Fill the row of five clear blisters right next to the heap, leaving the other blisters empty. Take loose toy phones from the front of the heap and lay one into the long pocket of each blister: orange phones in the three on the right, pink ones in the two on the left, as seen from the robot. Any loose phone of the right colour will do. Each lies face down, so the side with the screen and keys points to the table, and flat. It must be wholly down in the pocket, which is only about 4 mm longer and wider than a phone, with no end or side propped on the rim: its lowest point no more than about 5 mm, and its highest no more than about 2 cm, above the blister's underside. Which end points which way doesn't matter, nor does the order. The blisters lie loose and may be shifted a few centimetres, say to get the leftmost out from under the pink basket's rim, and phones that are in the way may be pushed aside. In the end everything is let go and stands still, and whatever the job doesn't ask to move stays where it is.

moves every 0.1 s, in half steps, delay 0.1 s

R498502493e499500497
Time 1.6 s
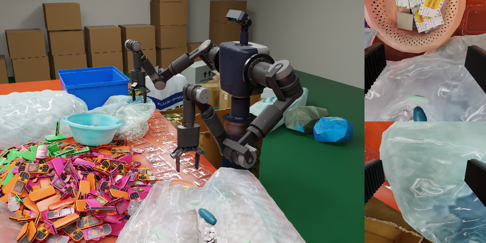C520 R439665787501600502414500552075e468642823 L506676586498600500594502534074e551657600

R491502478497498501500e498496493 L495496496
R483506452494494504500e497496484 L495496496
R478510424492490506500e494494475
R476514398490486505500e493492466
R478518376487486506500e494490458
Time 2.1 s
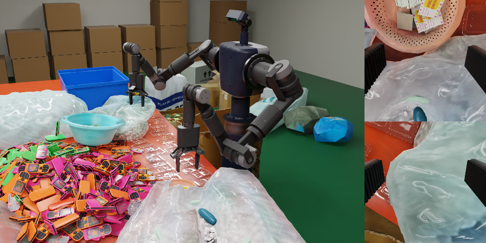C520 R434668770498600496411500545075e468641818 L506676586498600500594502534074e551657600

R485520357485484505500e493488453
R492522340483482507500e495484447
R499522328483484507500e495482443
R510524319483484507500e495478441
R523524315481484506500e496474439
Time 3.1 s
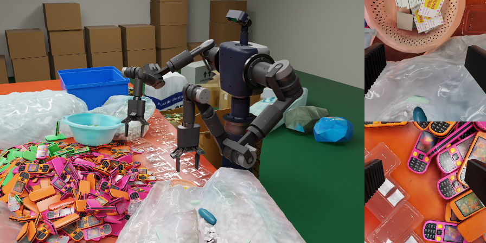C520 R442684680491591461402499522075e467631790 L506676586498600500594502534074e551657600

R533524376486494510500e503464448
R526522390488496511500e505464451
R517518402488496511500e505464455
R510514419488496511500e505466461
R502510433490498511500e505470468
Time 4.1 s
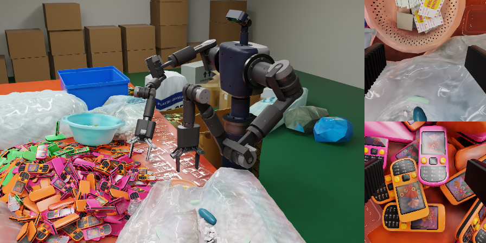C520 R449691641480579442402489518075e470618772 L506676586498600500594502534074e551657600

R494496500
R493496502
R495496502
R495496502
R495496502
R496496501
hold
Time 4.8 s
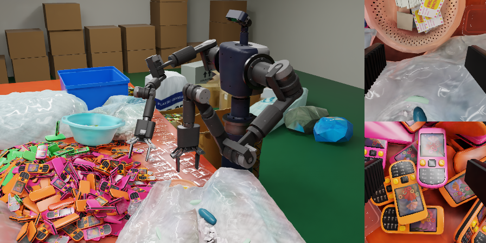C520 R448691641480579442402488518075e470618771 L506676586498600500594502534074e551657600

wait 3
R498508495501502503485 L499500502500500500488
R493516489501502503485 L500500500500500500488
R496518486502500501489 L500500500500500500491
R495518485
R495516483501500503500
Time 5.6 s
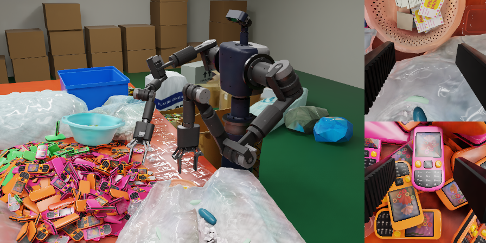C520 R446694639478580443403487519058e472618768 L506676586498600500594502534060e551657600

R496516486
R500510489
R498510493
R497512490501502503500
R497512490
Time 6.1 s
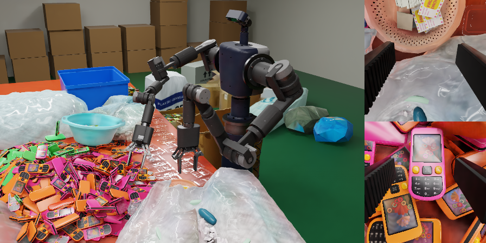C520 R444697636476580444403485519058e475620765 L506676586498600500594502534060e551657600

R501510490
R498510493
R498510493e512516489
R498508493e512516491
R503510492
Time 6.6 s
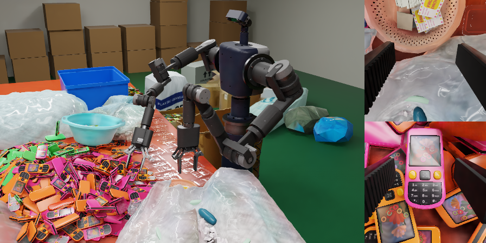C520 R444699634476579444403484519058e477621762 L506676586498600500594502534060e551657600

R500508494
R500506494
R499506496
R499506496
R499506496
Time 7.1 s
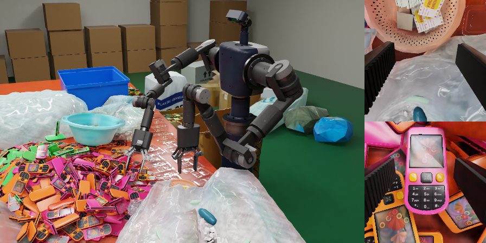C520 R443701633476580444403484519058e479622760 L506676586498600500594502534060e551657600

R501504496
R501504498
R499504497
R499504497
R501504496
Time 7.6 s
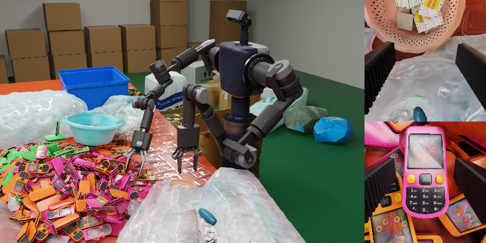C520 R443702633476580444403484519058e480623759 L506676586498600500594502534060e551657600

R501504496e508512494
R501504496e510514495
R501504496
R501504496 Le505500491
R501504496 Le506500489
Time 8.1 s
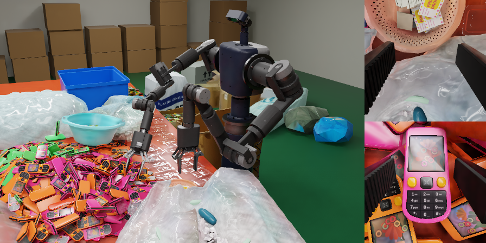C520 R443703632476580444403485520058e481624758 L506676587498600500594502534060e551657600

R501504496
hold
hold
hold
hold
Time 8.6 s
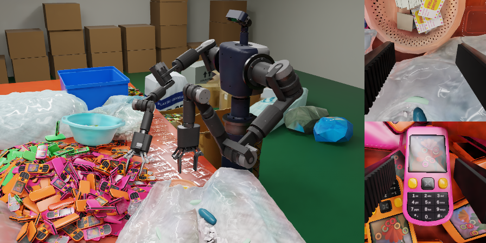C520 R443703631476580444403485520058e482624758 L506676586498600500594502534060e551657599

hold
hold
R500500500500500500493
R500500500500500500493
R500500500500500500485
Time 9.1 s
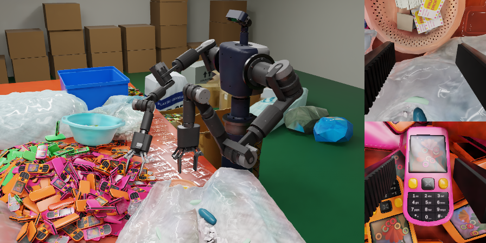C520 R443703631476580444403485520051e482624758 L506676586498600500594502534060e551657599

R500500500500500500485
R500500500500500500485
R500500500500500500485
R500500500500500500493
R500500500500500500493
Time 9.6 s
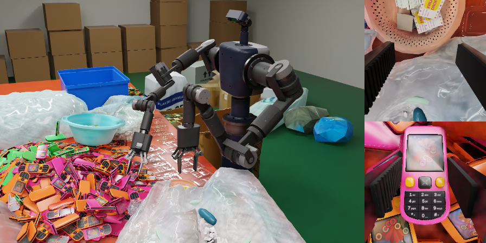C520 R443703631476580444403485520044e481624758 L506676586498600500594502534060e551657599

R501490504500500500493
R502480507
R502474507
R499474508
R499472508
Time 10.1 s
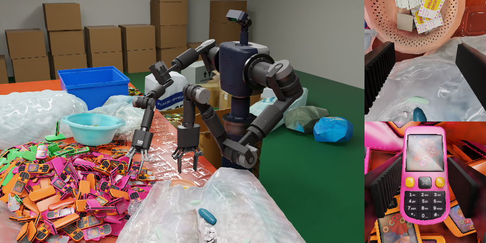C520 R444699632476580444403485519044e479623760 L506676586498600500594502534060e551657599

R499474508
R501474509
R502474507
R499484504
R497494501
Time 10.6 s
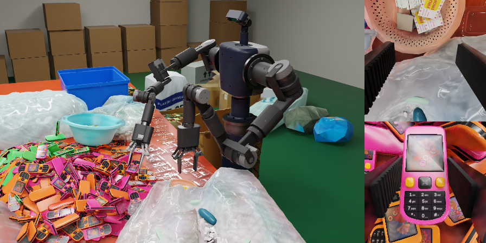C520 R444693634476579444403484519044e477621762 L506676586498600500594502534060e551657599

hold
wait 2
R504500501499504496490e500502500
R518504502495512477490e500510506
R537504504488524456490e499524515
R546500508484538437490e498536523
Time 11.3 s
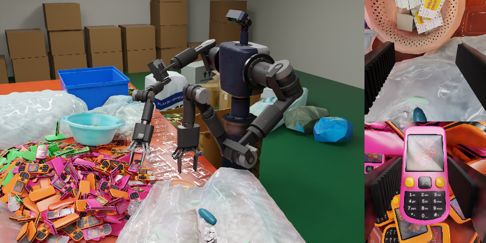C520 R449693635484581443404502529044e477624764 L506676586498600500594502534060e551657599

R551492512483546422490e499544527
R551474512481550409490e501550532
R540452512478552399490e502554537
R522432516478552395490e504556542
R500416525480548395490e506556542
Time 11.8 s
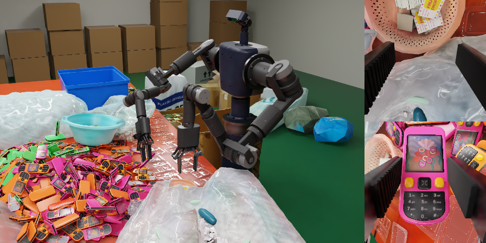C520 R461683637521566428463574556044e477635772 L506676586498600500594502534060e551657599

R477404536479544397490e508554543
R456398548479540402490e509552546
R441404560480532412490e508546543
R435412564479526427490e509540539
R436430562483520441490e509534535
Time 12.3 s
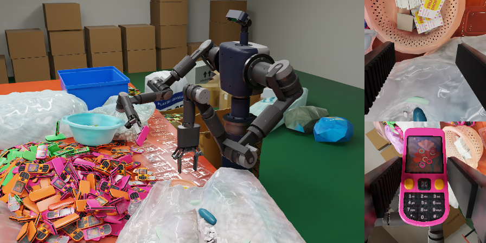C520 R451656649535524409551577539044e479647782 L506676586498600500594502534060e551657599

R447450554486514457490e506522525
R467470533492508476490e504514514
R488492515497502490490e502506505
R497498503
hold
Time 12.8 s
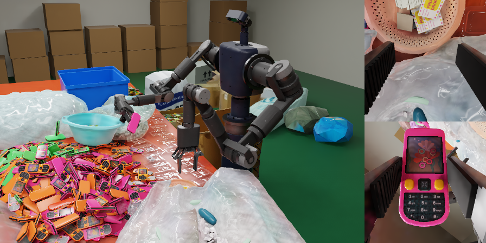C520 R444649657532510406568566531044e480651786 L506676586498600500594502534060e551657599

hold
hold
L485500507498502506500e500502506
L438494531497506520500e495506521
L384482572499512538500e490508541
L345460621504518554500e486512559
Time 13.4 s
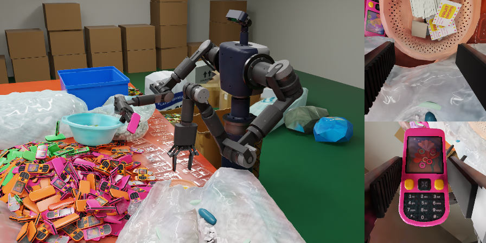C520 R444649657532510406568566531044e480651786 L492674592482598499593517531060e550658604

L332432672512520563500e486514571
L344400714523522567500e485512578
L375376736533524563500e490510577
L420368726538522554500e493508569
L460384685535518540500e496506554
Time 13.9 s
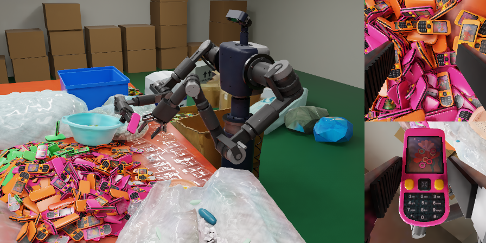C520 R444649657532510406568566531044e480651786 L455647644433569526574561527060e547660619

L487428616522514522500e499502534
L497472545508506507500e499500515
L501496509
hold
hold
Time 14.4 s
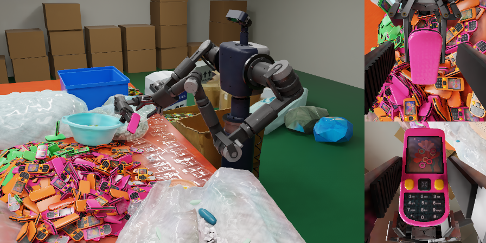C520 R444649657532510406568566531044e480651786 L453637660429559537570565529060e547661625

hold
R515488493e506508502
R541464479e513518505
R550458477499500502490e516520503
R529480489e509512503
R507498498
hold
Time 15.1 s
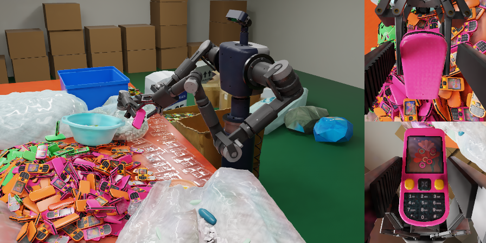C520 R451642653532510406568567530044e482653787 L453637660429559537570565529060e547661625

hold
hold
L500500500500500500493
L500500500500500500493
L500500500500500500485
L500500500500500500485
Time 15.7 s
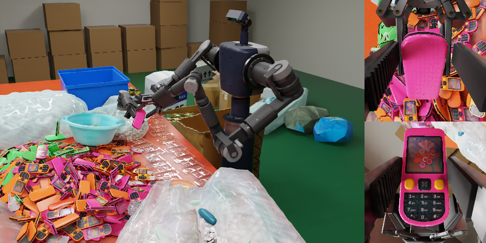C520 R451642653532510406568567530044e482653787 L453637660429559537570565529049e547661625

L500500500500500500485
L500500500500500500485
L500500500500500500493
L500500500500500500493
L500500500500500500493
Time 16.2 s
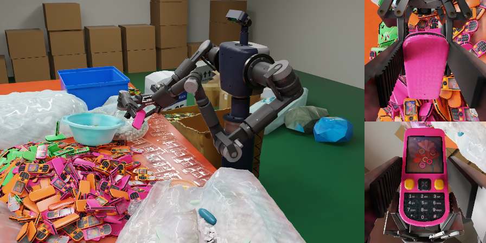C520 R451642653532510406568567530044e482653787 L453637660428559537569566529043e547661625

hold
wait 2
R500498500500500500517
R500500500500500500517
R502500501500500500514
hold
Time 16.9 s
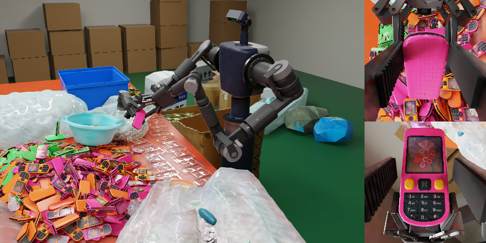C520 R451643653532510406568567530058e482653787 L453637660428559537569566529044e546660625

hold
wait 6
L521480488e493492491
L563446467e479474476
L569438461e476470472
L532462475e486482485
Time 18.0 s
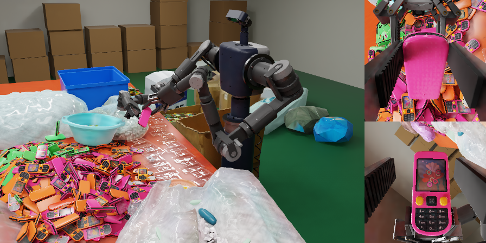C520 R451643653532510406568567530058e482653787 L464631656430560537571565528044e545658623

L505488491
hold
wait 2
L501504503496502501490e501500496
L504520506483508500490e503502484
L507542509468518501490e507504468
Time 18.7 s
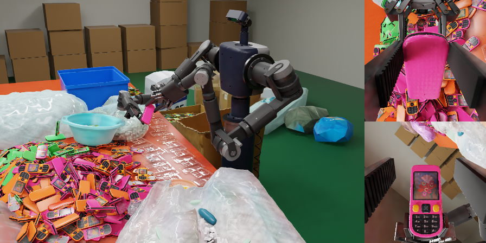C520 R451643653532510406568567530058e482653787 L465630655429561536570567524043e544657619

L513566511453526501490e512506453
L521592505443532499490e517506440
L529614495436540496490e522506431
L538636482432544489490e527502425
L548648466431544484490e528498419
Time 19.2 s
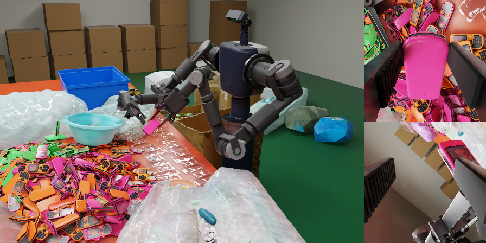C520 R451643653532510406568567530058e482653787 L472656656441578521570562464043e549658605

L556654448435544481490e535496417
L568656433438544476490e539494420
L574646422446542473490e538492427
L575628420454536473490e536490434
L569604425462528476490e532490445
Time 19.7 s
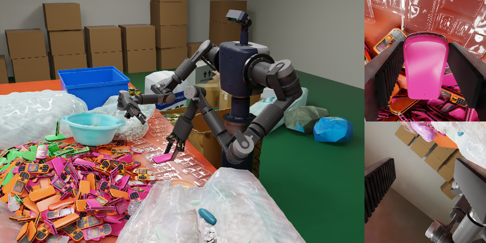C520 R451643653532510406568567530058e482653787 L489693640463593496552517416043e557657588

L555576439473522480490e525492460
L534544463486512486490e515494476
L514518484495504496490e506498489
L503504497
hold
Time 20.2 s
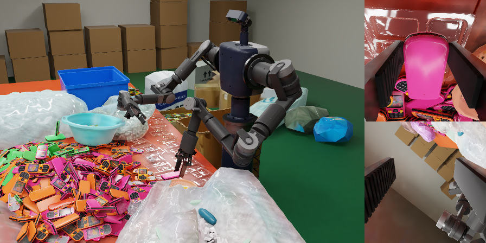C520 R451643653532510406568567530058e482653787 L497703632471595488543502410043e561655580

hold
hold
R506508496502498507500e498496499
R524532487508492526500e486482497
R540562482519482549500e472462496
R544592490528472571500e458440494
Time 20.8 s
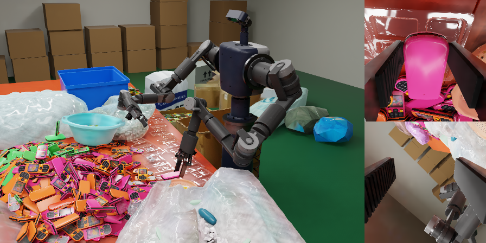C520 R456650651535522409552576539058e479649786 L497703632471595488543502410043e561655580

R526614509533462586500e451424494
R494632536540456597500e449412495
R451634568543452600500e449402499
R408618599548448599500e452398504
R368592621550452592500e458398506
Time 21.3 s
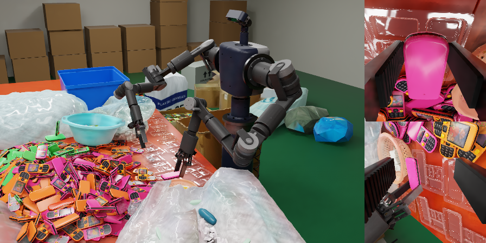C520 R451685664521579443459560568058e468629786 L497703632471595488543502410043e561655580

R349554629550456581500e468404508
R351522623546462567500e476416508
R378498599536474549500e482434509
R423492562522486529500e489460507
R468494525509494512500e497484503
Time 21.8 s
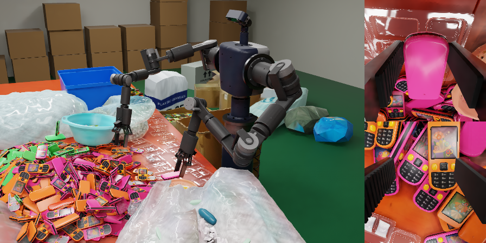C520 R419692691485596476421503561058e461611787 L497703632471595488543502410043e561655580

R494498504
hold
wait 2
R496510499 L501504496
R495520496 L502508494499500497490
R495524496 L503508491
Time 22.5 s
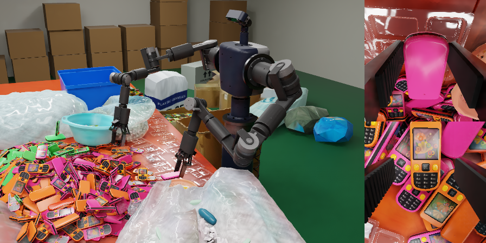C520 R417694692484596477420501561058e461610787 L497704631471595488543501410043e561655580

R496524494502500501500 L501508492
R499516497 L502506494
R501514496 L502506494
R497516497 L502506494
R497516497499502502500 L502506494
